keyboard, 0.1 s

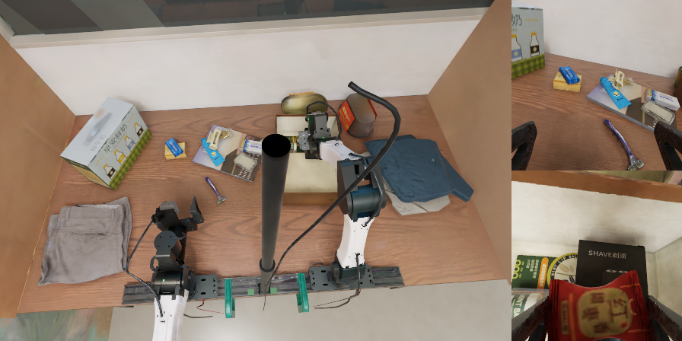R 210 918 635, 7 74 67, 99 -12 4, 71. L -253 835 328, -7 16 98, 98 -19 10, 94. Camera 1007, -1 88 47, 100 2 0

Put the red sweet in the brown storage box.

R> d1 f3 w2 x4
